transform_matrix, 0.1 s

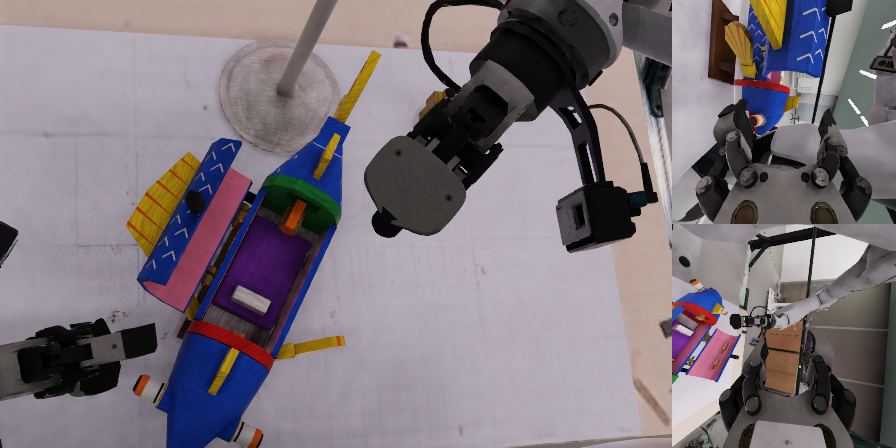R 279 24 394, -69 67 -27, -13 25 96, 52. L 232 178 174, 20 -95 -24, 1 -24 97, 89. Camera 147 199 852, 26 -28 -92, -8 -96 27
right matrix: -0.713 -0.127 -0.690 0.279 -0.696 0.250 0.673 0.024 0.087 0.960 -0.266 0.394; gripper: 0.052
left matrix: 0.980 0.007 0.198 0.232 0.194 -0.242 -0.951 0.178 0.041 0.970 -0.239 0.174; gripper: 0.089

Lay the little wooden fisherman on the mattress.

right matrix: -0.764 0.007 -0.646 0.285 -0.635 0.168 0.754 0.012 0.114 0.986 -0.125 0.406
left matrix: 0.981 0.007 0.196 0.232 0.192 -0.243 -0.951 0.178 0.041 0.970 -0.239 0.174; gripper: 0.090
